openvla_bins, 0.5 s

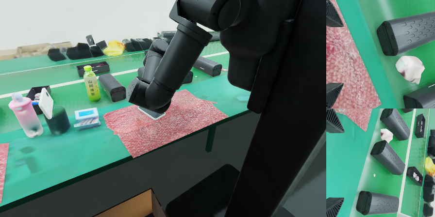R 426 -282 1053, -64 19 75, 65 -40 65, 108. L 22 -114 1023, -13 44 89, 99 -2 16, 98. Camera 552, 0 -83 -55

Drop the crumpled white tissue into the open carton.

128 128 128 128 128 128 255 158 95 163 120 166 157 231
